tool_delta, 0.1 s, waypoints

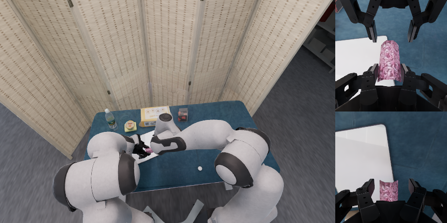R -63 985 480, -16 99 -5, 31 0 -95, 62. L -132 998 465, 62 77 19, 29 1 -96, 40. Camera 1121, 0 78 63, 100 0 0

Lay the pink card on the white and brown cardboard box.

R536526480499503487500 L469494470499500499501
